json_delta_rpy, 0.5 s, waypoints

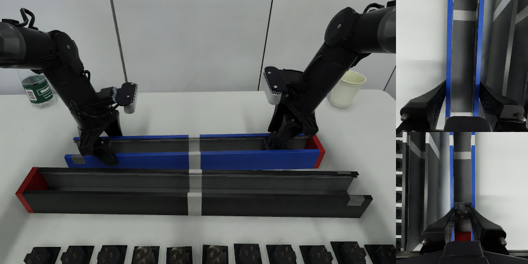R 425 -171 77, -1 36 -93, 100 3 0, 32. L 418 168 43, -2 -27 -96, -100 -2 3, 62. Camera 8 -5 435, 76 -1 -65, -1 -100 0

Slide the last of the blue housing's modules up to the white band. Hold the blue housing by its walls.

{"right": {"position": {"x": -2.3, "y": 119.7, "z": -6.9}, "rotation": {"roll": -0.1, "pitch": 0.3, "yaw": -0.6}, "grip": 0.21}, "left": {"position": {"x": 1.9, "y": -0.4, "z": 2.8}, "grip": 0.51}}
